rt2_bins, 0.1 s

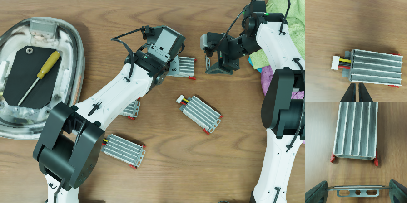R 462 -155 56, 3 61 -79, 100 -1 3, 64. L 438 -10 107, 55 -14 -82, 4 -98 20, 4. Camera 30 27 906, 33 -1 -94, 0 -100 1

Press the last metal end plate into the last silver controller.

0 128 129 128 128 129 128 114 130 127 125 125 130 131 245
